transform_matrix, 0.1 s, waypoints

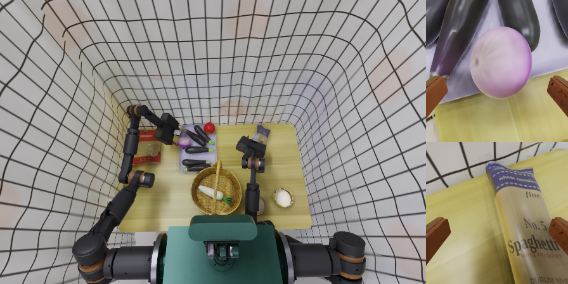R 557 -209 84, 69 -33 -65, -44 -90 -1, 72. L 575 213 88, -8 -44 -89, -97 25 -4, 72. Camera 68 19 1155, 41 0 -91, -1 -100 -1
right matrix: 0.577 -0.440 0.688 0.557 -0.289 -0.898 -0.333 -0.209 0.764 -0.007 -0.645 0.084; gripper: 0.072
left matrix: -0.242 -0.967 -0.079 0.575 -0.861 0.252 -0.443 0.213 0.448 -0.039 -0.893 0.088; gripper: 0.072

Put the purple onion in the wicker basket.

right matrix: 0.577 -0.440 0.688 0.557 -0.289 -0.898 -0.332 -0.209 0.764 -0.007 -0.645 0.084
left matrix: -0.292 -0.953 -0.079 0.574 -0.846 0.295 -0.444 0.211 0.446 -0.063 -0.893 0.081
